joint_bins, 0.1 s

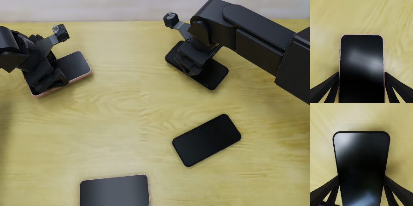R joints -65 20 84 -53 -70 10 71, 562 -144 41, 4 4 -100, 70 -72 0, 73. L joints 59 -28 -64 44 48 -53 -43, 573 194 49, 17 -42 -89, -92 -39 0, 73. Camera 117 14 760, 43 -5 -90, -12 -99 0

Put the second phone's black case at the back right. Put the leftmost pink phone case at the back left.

128 127 127 133 127 127 128 83 125 129 131 130 133 144 121 84
